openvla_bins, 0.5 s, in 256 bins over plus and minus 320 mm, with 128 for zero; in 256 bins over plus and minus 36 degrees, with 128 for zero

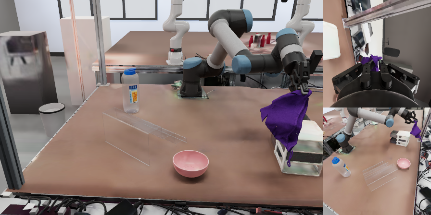R 458 -51 857, -10 79 -61, -6 -62 -79, 14. Camera 632, 0 -92 -40

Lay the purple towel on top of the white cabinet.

151 131 130 128 120 125 0
